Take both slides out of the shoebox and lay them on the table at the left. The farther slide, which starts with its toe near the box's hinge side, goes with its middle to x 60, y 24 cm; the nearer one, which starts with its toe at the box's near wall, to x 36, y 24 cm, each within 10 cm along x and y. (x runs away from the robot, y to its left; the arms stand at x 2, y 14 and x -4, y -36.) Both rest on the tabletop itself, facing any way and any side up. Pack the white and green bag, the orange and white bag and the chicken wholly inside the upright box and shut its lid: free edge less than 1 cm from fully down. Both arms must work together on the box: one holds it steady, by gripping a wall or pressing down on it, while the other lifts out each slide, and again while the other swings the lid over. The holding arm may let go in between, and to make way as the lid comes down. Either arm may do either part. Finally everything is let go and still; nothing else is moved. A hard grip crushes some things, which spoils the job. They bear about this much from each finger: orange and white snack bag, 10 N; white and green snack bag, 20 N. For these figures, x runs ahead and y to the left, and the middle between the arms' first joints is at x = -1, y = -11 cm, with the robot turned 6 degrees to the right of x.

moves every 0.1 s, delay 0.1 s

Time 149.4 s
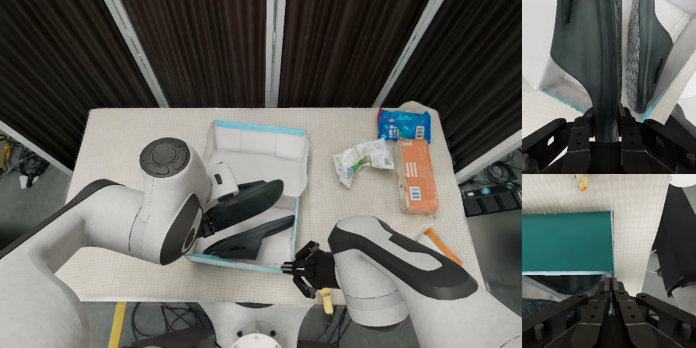C567 R513698272430570511485500401001e563557202 L466679300500600501538500407019e436557204

R501503499 L457486533497475492490
R501503499 L447505542496471490490
R501503499 L452507542495472490490
R501503499 L456502541494473490490
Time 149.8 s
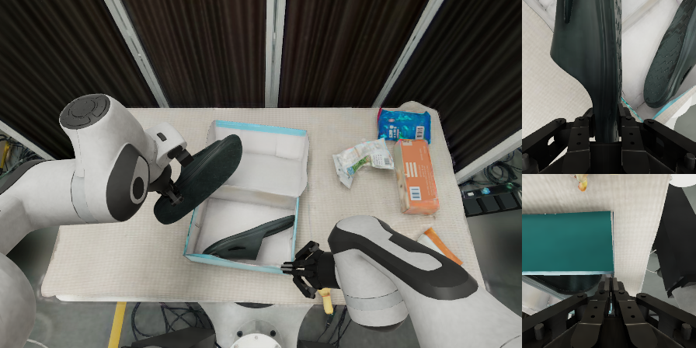C567 R513698272430570511485500401001e563557202 L448674314512599498569490428019e434557209

R501503499 L453502540493472490490
R501503499 L451504541491472491490
R501503499 L453504541491473491490
R501503499 L454503541490473491490
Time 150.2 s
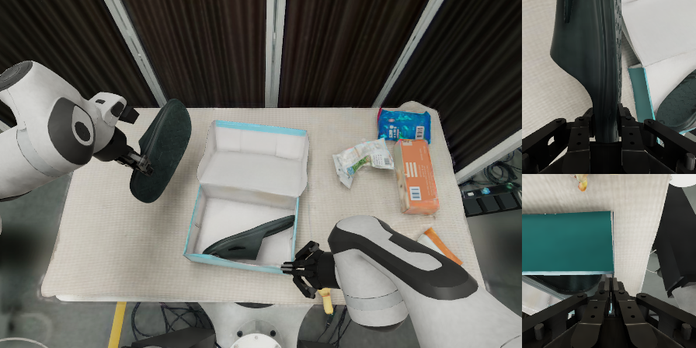C567 R513698272430570511485500401001e563557202 L427675330527596495590473466019e428559229

R501503499 L452502541489473491490
R501503499 L458516537487477487490
R501503499 L464529535487481482490
R501503499 L481547520491490479490
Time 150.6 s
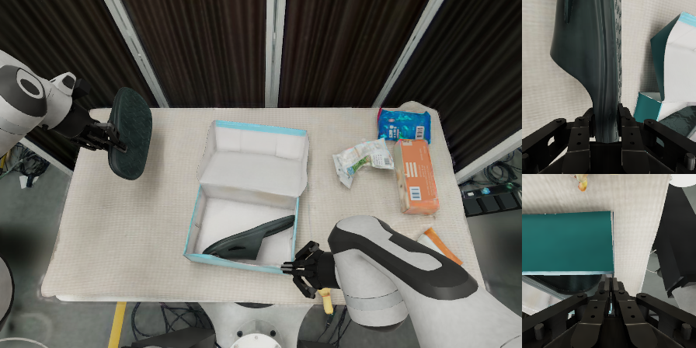C567 R513698272430570511485500401001e563557202 L408680345545589492589456507019e419568250

R501503499 L494551509496497478490
R501503499 L505537502498500485490
R501503499 L502525504500500493490
R501503499 L501514504
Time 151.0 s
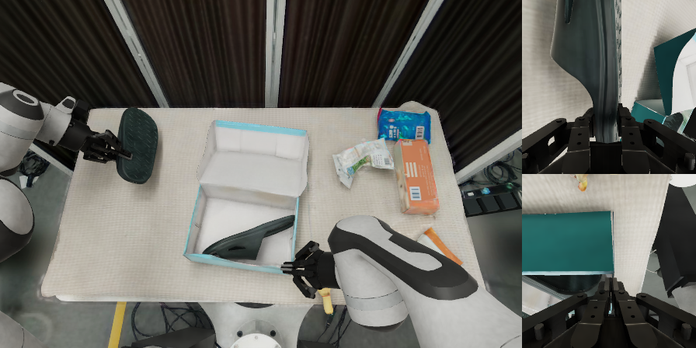C567 R513698272430570511485500401001e563557202 L404700348566574489575436517019e408584267

R501503499 L502515502
R501503499 L500513501500500499525
R501503499 L500505502500500499525
R501503499 L499498502501500500525
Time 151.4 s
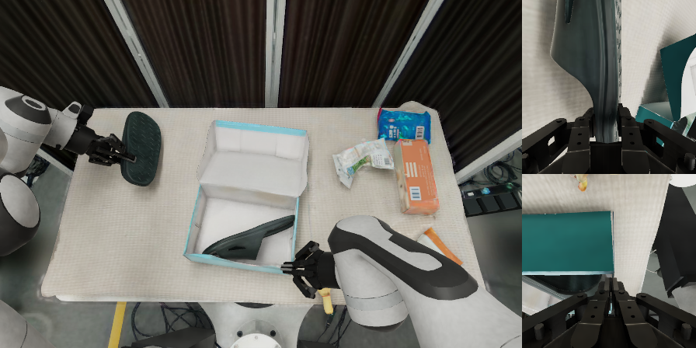C567 R513698272430570511485500401001e563557202 L405705349567573488574435517024e406587270

R501503499 L500499500501500500515
R501503499 L501501499500500500506
R501503499
R501503499
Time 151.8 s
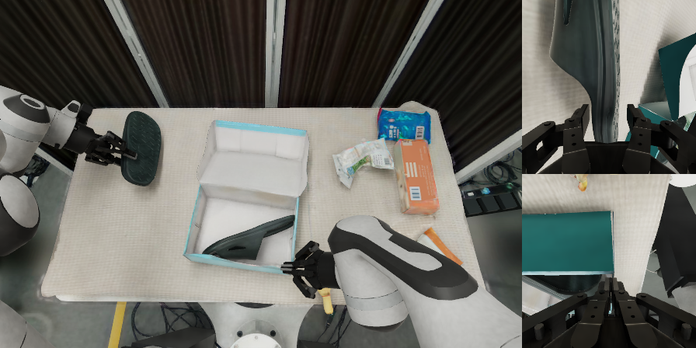C567 R513698272430570511485500401001e563557202 L405704349567573489574435516044e406587269

R501503499
R501503499
R501503499
R501503499 L491491502
R501503499 L483482503
R501503499 L475468502501501500500
R501503499 L474463500501502501500
R501503499 L507470490506507504500
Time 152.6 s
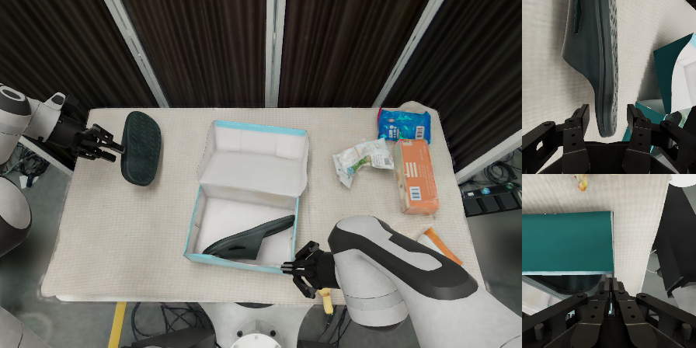C567 R513698272430570511485500401001e563557202 L397695350567574489574435515044e406584267

R501503499 L540478481511512507500
R501503499 L564486473513514509500
R501503499 L560486473513514510500
R501503499 L553486473512515509500
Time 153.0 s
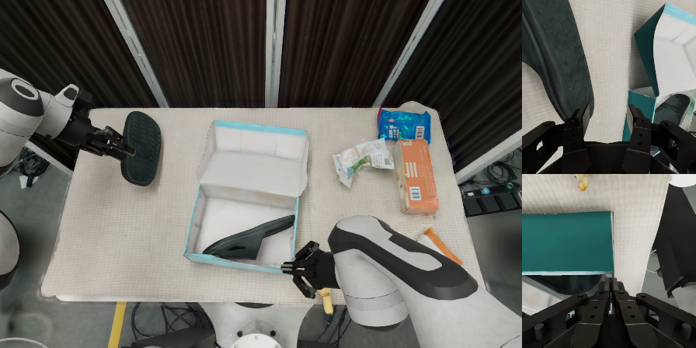C567 R513698272430570511485500401001e563557202 L414685343557582490581442491044e416571254

R501503499 L554487474511515509500
R501503499 L558490474511516509500
R501503499 L557492474511516510500
R501503499 L556498473510516510500
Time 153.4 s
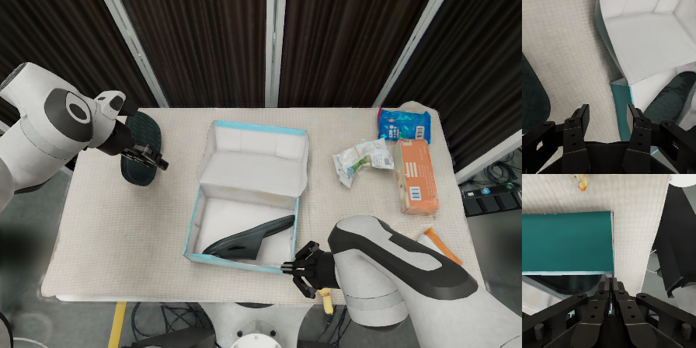C567 R513698272430570511485500401001e563557202 L438680332544590492582457462044e427561237

R501503499 L557501474509517510500
R501503499 L557507475508517509500
R501503499 L555510476507517510500
R501503499 L555513475506517510500
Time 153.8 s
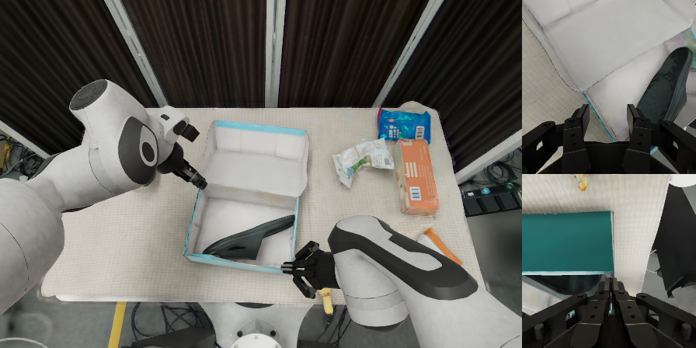C567 R513698272430570511485500401001e563557202 L463681321529596495573475436044e434558224

R501503499 L556512476506517510500
R501503499 L556512477506517510500
R501503499 L555512477505518510500
R501503499 L553513478503517510500
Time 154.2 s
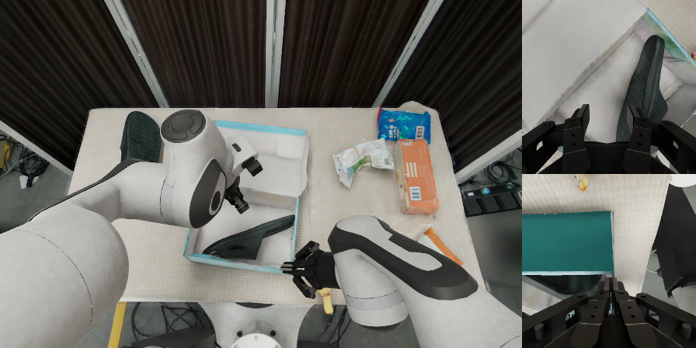C567 R513698272430570511485500401001e563557202 L487685310513599498555491417044e439558222

R501503499 L550512481502516510500
R501503499 L536508488502511507500
R501503499 L525505492501507505500
R501503499 L507502498500503502500
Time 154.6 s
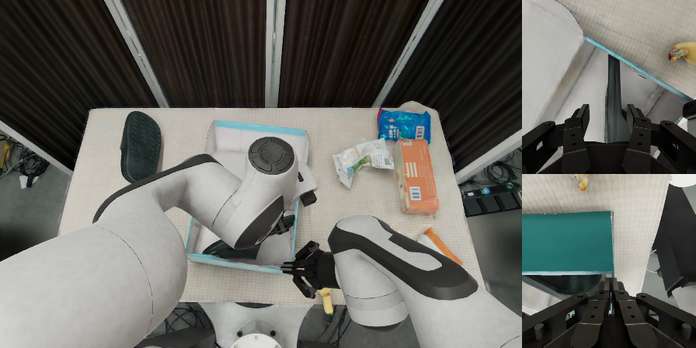C567 R513698272430570511485500401001e563557202 L507689302501600500537499407044e444560227

R501503499 L502501499
R501503499
R501503499
R501503499
R501503499
R501503499
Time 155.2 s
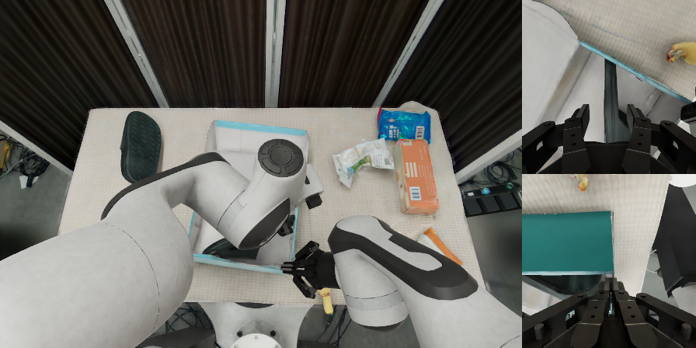C567 R513698272430570511485500401001e563557202 L508690302500600500535500406044e444560229

R501503499
R501503499
R501503499
R501503499 L500510500
R501503499 L500520500
R501503499 L501534501
R501503499 L502540502
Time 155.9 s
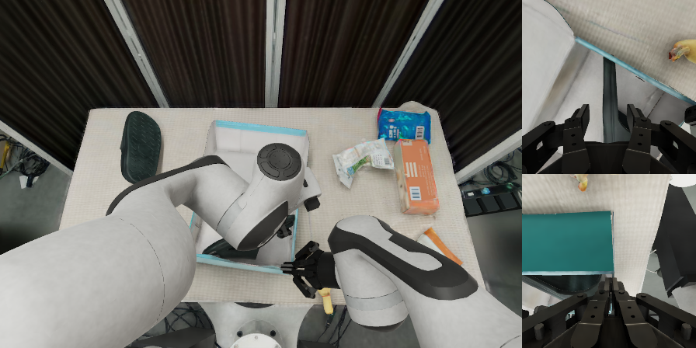C567 R513698272430570511485500401001e563557202 L507695301500600499535499406044e445561232

R501503499 L502532502
R501503499 L502521502
R501503499 L502506503501500501460
R501503499 L502501502501500501460
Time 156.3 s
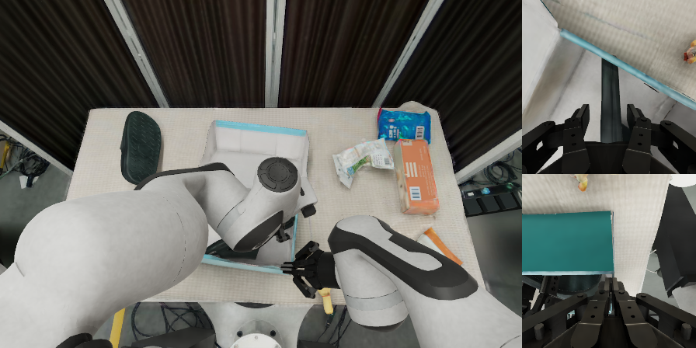C567 R513698272430570511485500401001e563557202 L508707302500600499535499406042e447565242

R501503499 L502500501500500500461
R501503499 L500501501500500500470
R501503499 L500501501500500500480
R501503499 L500501500500500500485
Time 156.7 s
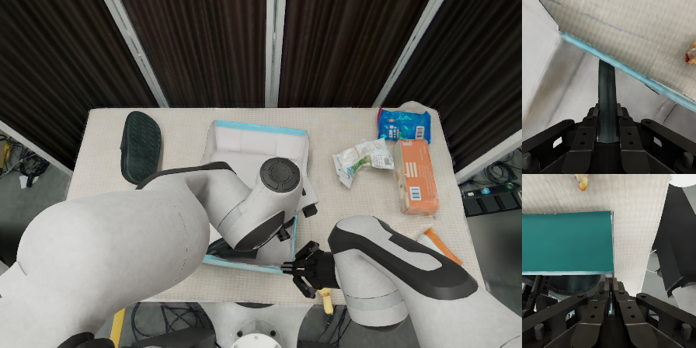C567 R513698272430570511485500401001e563557202 L508706302500600500535500406015e447565242

R501503499 L500501500500500500485
R501503499 L500501500500500500485
R501503499
R501503499
R501503499 L500489500
R501503499 L500476500
R501503499 L500452500
R501503499 L500439499
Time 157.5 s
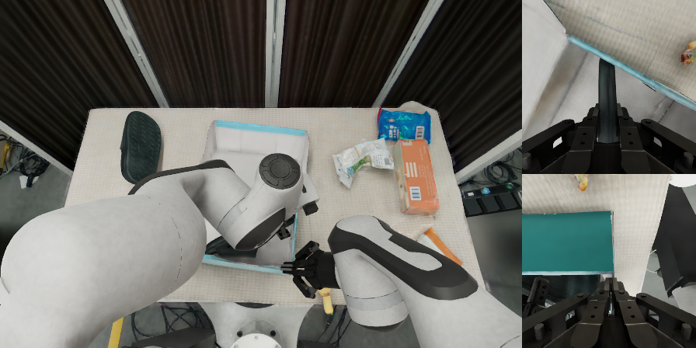C567 R513698272430570511485500401001e563557202 L508700302500600500535500406015e446563237

R501503499 L496435498500498501490
R501503499 L491438499499496501490
R501503499 L467462500500488504490
R501503499 L445482502500480506490
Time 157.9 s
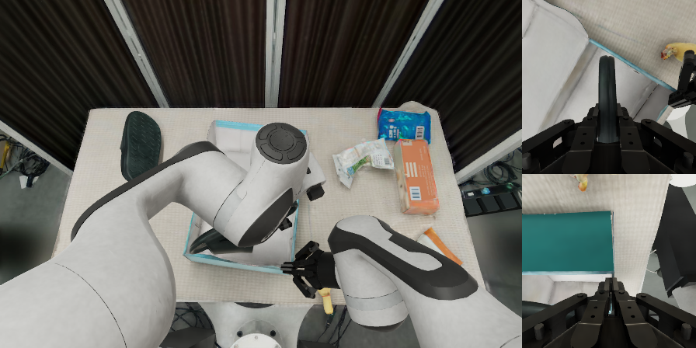C567 R513698272430570511485500401001e563557202 L504675302498600501541501409015e442558217

R501503499 L432501501502477508490
R501503499 L436503502503477507490
R508492499 L439501501504477508490
R515480499 L437501501504476508490
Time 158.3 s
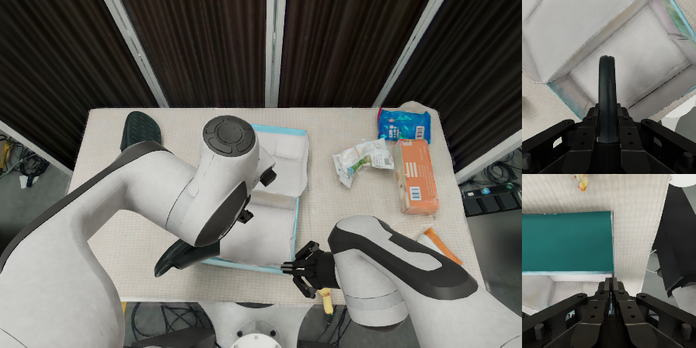C567 R514697272430570511485500401001e564558200 L478674303487599501569509429015e439557207

R538477501495504497540 L435502502505477508490
R554482503490507494540 L436502502506477508490
R566496504486508491540 L437502503507477508490
R565499507485510490540 L437502503507478507490
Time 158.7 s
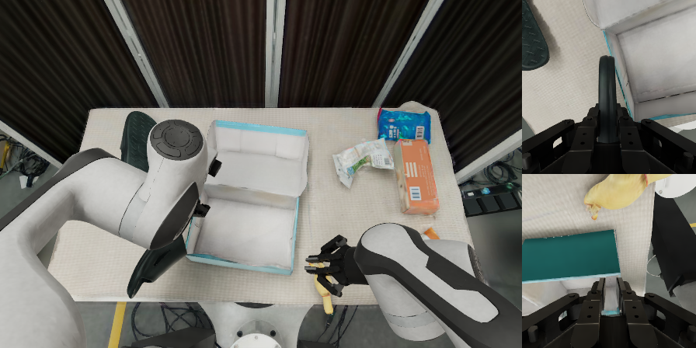C567 R527691273434575510479494402014e570559188 L453675304477597501587520455015e439558201

R565502507486511490540 L436502503508478507490
R565502507486510489540 L435502503508478508490
R565502507487511489540 L437502503509478508490
R566502508487512489533 L437502504509478508490
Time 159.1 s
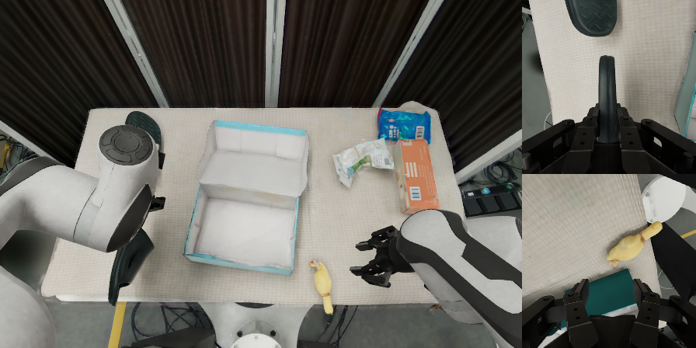C567 R558691277449586503458478412057e566558191 L422676305465594501594535495015e442558201

R565502506488512489524 L441514503510481512490
R566501506489512489514 L446526504510483517490
R566501507490513488505 L473543504507492521490
R566502507490513488500 L491550505503498523490
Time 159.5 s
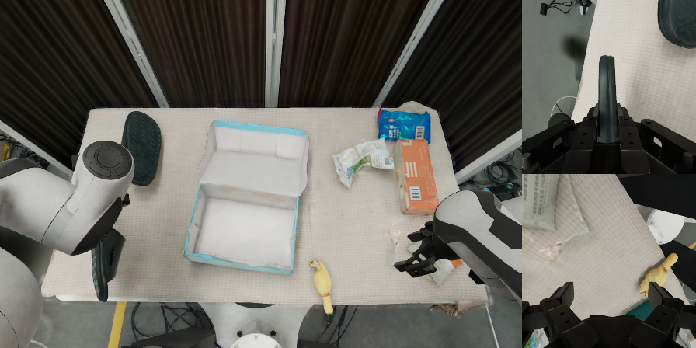C567 R586692281464593497438474426085e565558202 L399684305447585502583551524015e441558212

R565506507490513488500 L502541506503500518490
R564510507491513488500 L499530506502500512490e466508546
R549530505493509491500 L496521504501500504490
R533547503496506493500 L497515503
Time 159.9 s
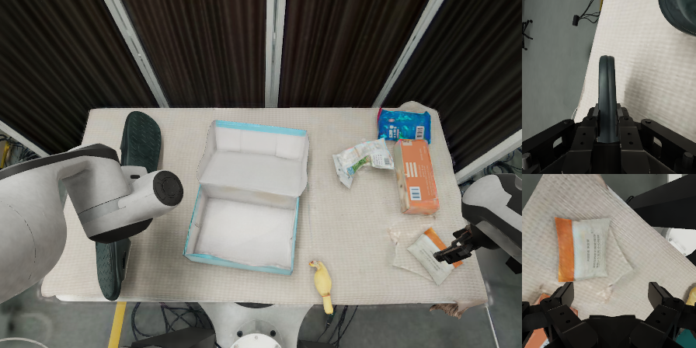C567 R613696284479597490421477443085e567561217 L398700305431573503571566526015e430560233

R514547501498503497500 L499507503501500500529
R504532502 L499502502500500500529
R500508502 L500500501500500500528
R502501500e506500497 L500500501500500500519
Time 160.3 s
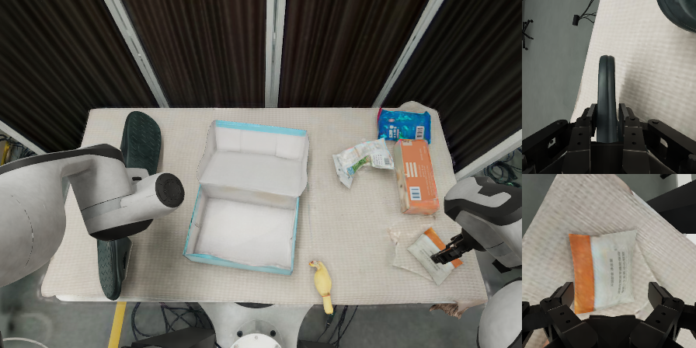C567 R618712284482598488418479446085e569567234 L398703306431572503570566526030e427561237

R502499498e505499495 L500500501501500500509
R501499499
hold
hold
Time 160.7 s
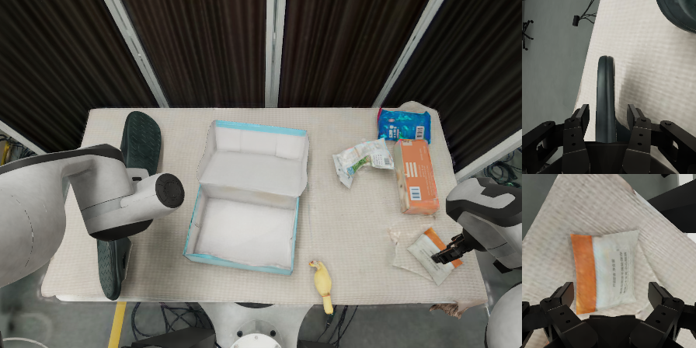C567 R619712284482598488418479446085e571567234 L398703306431572504570566527044e427561237

R501499498
R501499498
hold
hold
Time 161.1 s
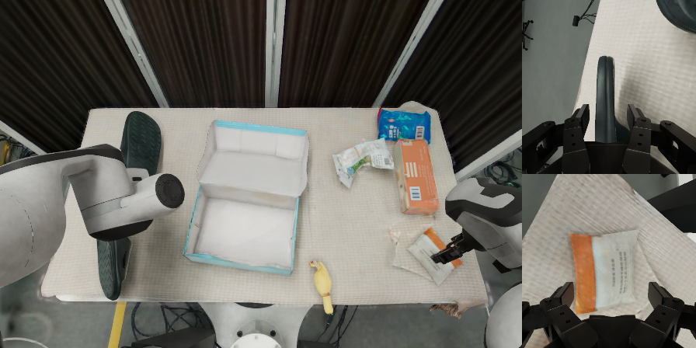C567 R619712284482598488418479446085e571567234 L398703306431572504570566527044e427561237

hold
R502510500 L509491500
R503521500 L518482499
R502526501 L529470499498502499500
R501521502501500499500 L533466499496503498500
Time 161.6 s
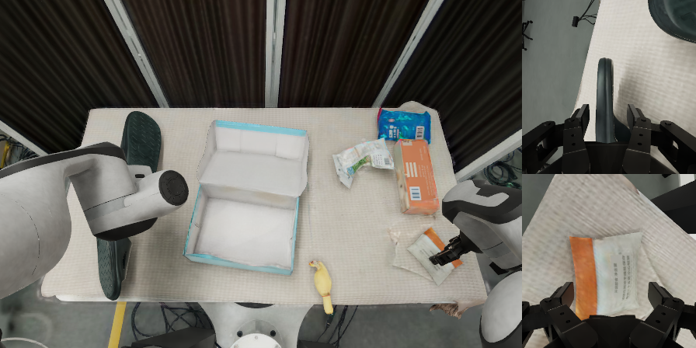C567 R619717284482598488418479447085e571569237 L403698306431573504571565526044e431560232

R499512503502500498500 L528472508489511489500
R499510500502500498500 L522480517482519481500
R497508497503500497500 L514488521481521476500
R498504499502500498500 L509491516486516483500
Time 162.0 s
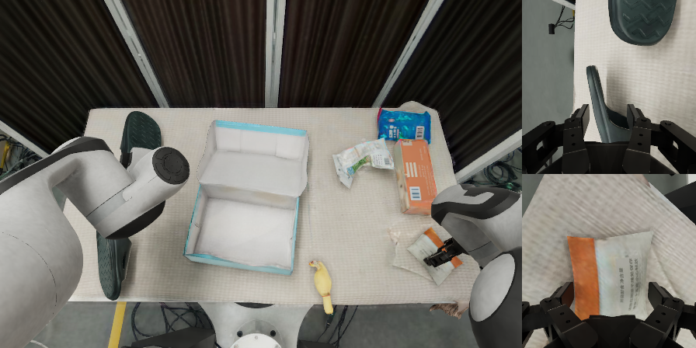C567 R619723284485598490418482446085e572572241 L413688311444583503583556503044e439558221

R497502498502500497500 L514492516488518483500
L510495511491514487500
R498502499503500496500 L509494514492516484500
R497503499504500495500 L512494517490522481500
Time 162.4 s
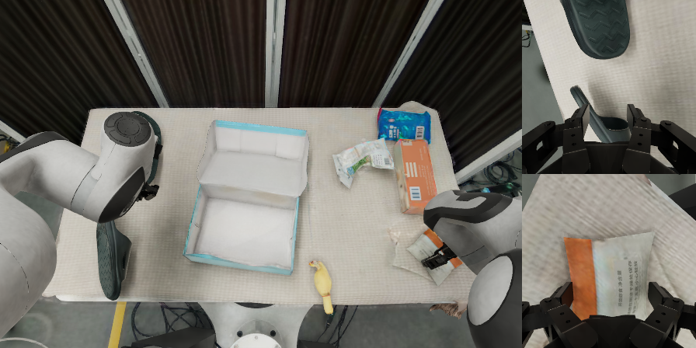C567 R618724283489599492417487446085e571571240 L417685317464593500590534474044e437558221

R497503499505500494500 L512493516492518483500
R496504498504500494500 L506495510495511489500
R498503499503500495500 L506499502498505495500
R498502499502500497500 L505501499
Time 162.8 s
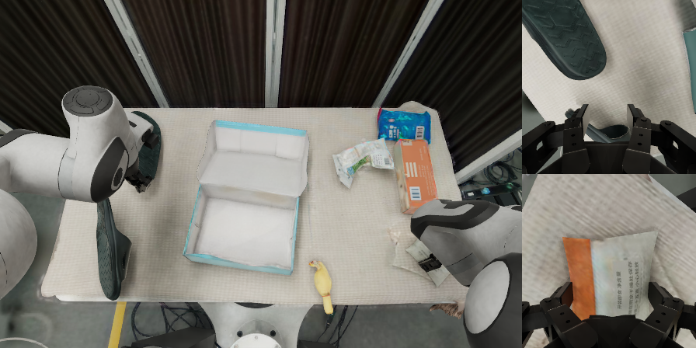C567 R617725283498600498416497445085e570571240 L419682322483598498587514452044e434558223

L502500499
hold
hold
hold
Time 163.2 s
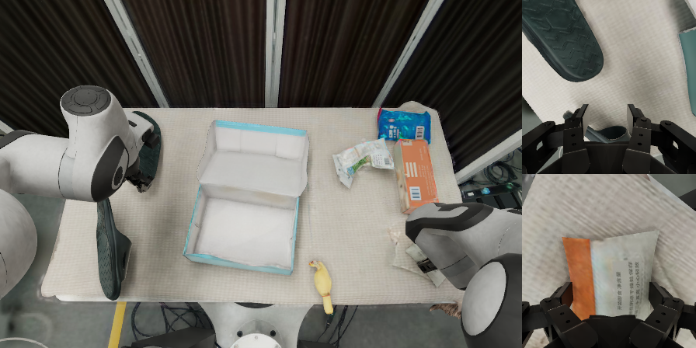C567 R617725283500600499416500445085e569571240 L420683323483599498586513451044e434558223

hold
hold
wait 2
R500500500500500500495
R500499500500500500495
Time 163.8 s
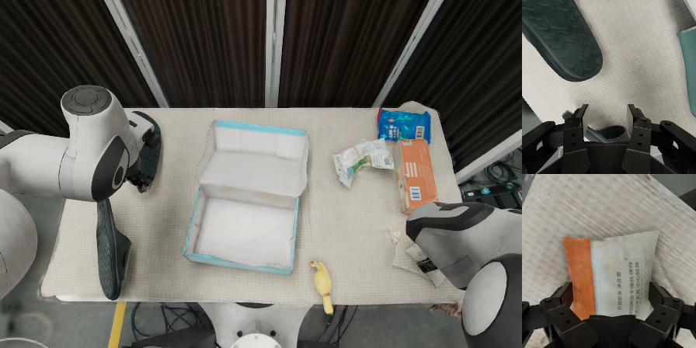C567 R617725283500600499416499445084e569570240 L420683322484599497586513451044e434558223

R500492500
R500485500
R500464499
R499449498
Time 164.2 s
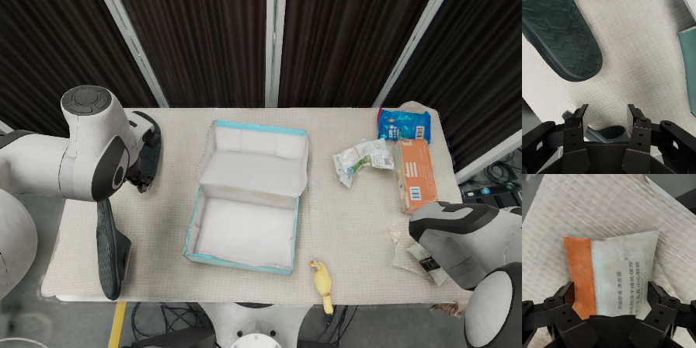C567 R617722283500600500416499445080e569569238 L420683322484599497586513451044e434558223

R492440498
R486442498
R482460500
R481476501
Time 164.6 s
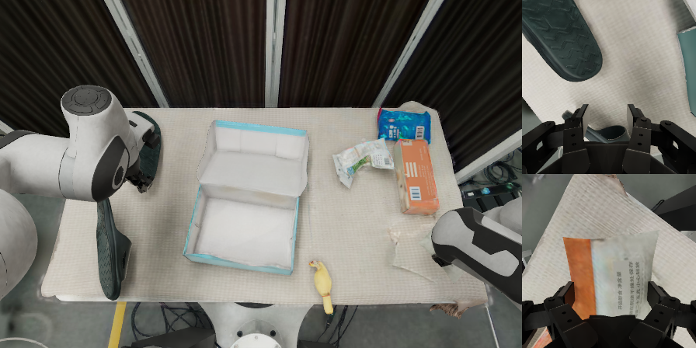C567 R613697284499600500417499445080e567559211 L420683322484599497586513451044e434558223

R489495500
R496500500
R502501499
hold
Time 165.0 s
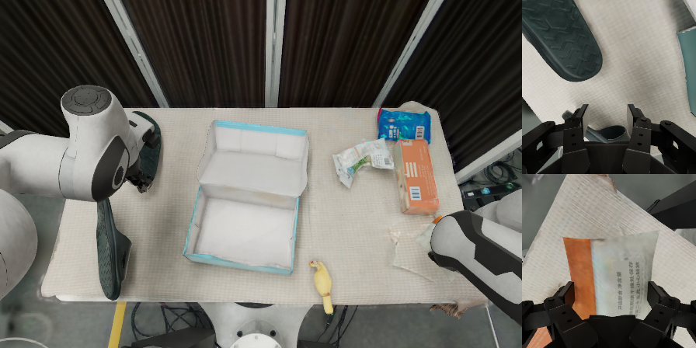C567 R609693284499600500416499445080e567558203 L420683322484599497586513451044e434558223

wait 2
R489500502501497500500
R477500503501495500500
R455499505500491500500
R445498506500489499500
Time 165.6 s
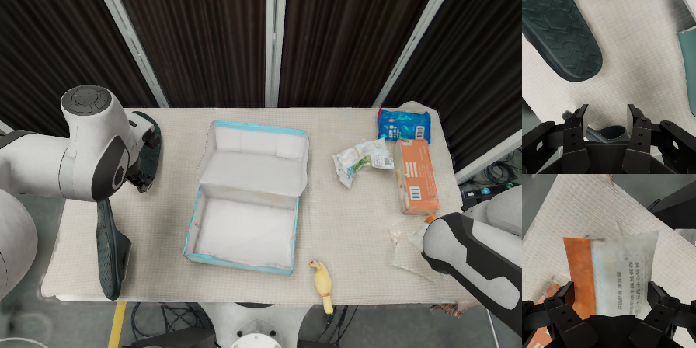C567 R603693285499600500420499440080e566558201 L420683322484599497586513451044e434558223

R438497508500488499500
R438498507500487500500
R439498507500487500500
R438498507500488500500
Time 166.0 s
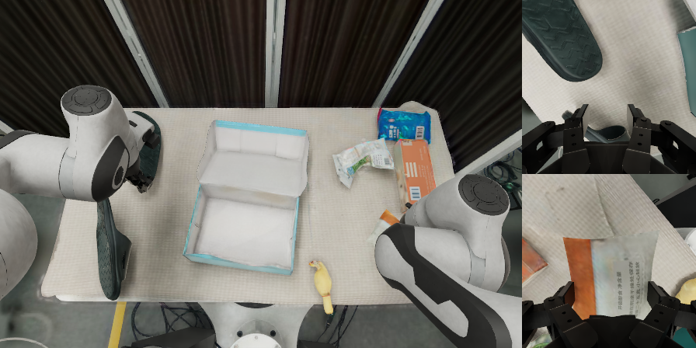C567 R577693288500600500434500425080e564557198 L420683322484599497586513451044e434558223

R437497507500488500500
R437497507500487501500
R438498508499487501500
R439499509499487500500
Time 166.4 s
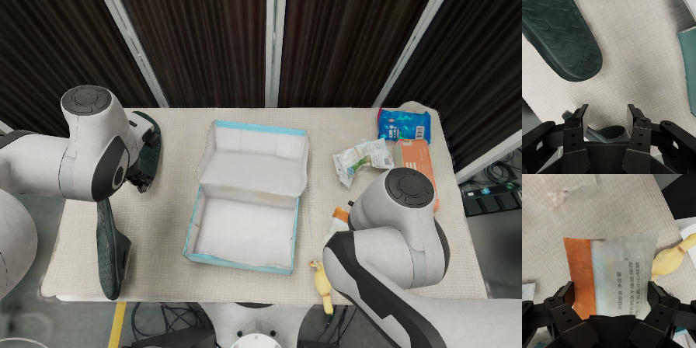C567 R550691291500600501450500413080e561557199 L420683322484599497586513451044e434558223

R438499509499487500500
R438498509500488500500
R439498508500488500500
R439498509499487500500
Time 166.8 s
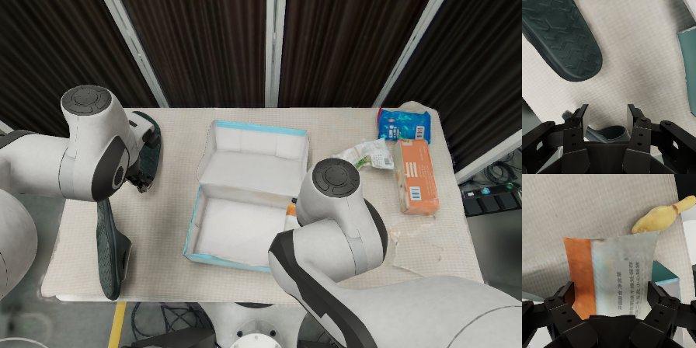C567 R523691295500600501469501405080e554558207 L420683322484599497586513451044e434558223

R445509508499489500500
R452519508499491500500
R475538504500495500500
R491547502
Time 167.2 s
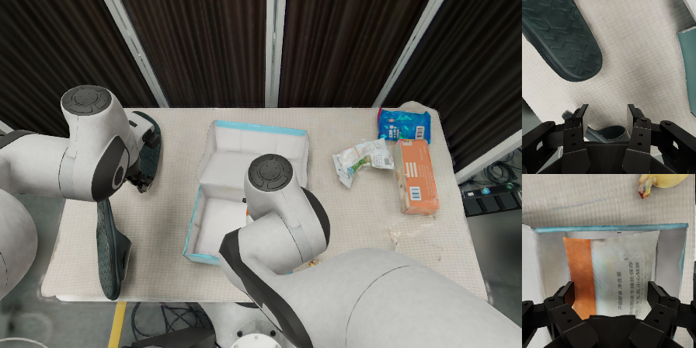C567 R502696298500600500484500401080e544560217 L420683322484599497586513451044e434558223

R503550501
R501548501
R497536501
R498526502
